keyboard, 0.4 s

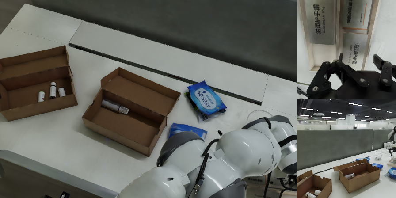R 505 1199 382, 1 100 -1, 10 1 99, 74. Camera 1253, 0 86 50, 100 0 0

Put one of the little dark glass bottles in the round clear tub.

> a45 r8 w16 q6
